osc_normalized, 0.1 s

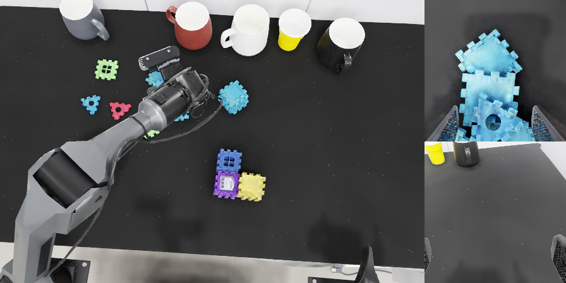R 97 -330 201, 89 -13 -44, -15 -99 -2, 100. L 443 99 24, 37 29 -88, 49 -87 -8, 61. Camera 98 -28 798, 28 2 -96, 8 -100 0

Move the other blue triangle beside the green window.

[0.000, 0.000, 0.000, 0.000, 0.000, 0.000, -1.00, 0.001, 0.001, 0.003, 0.000, 0.000, 0.000, -0.17]
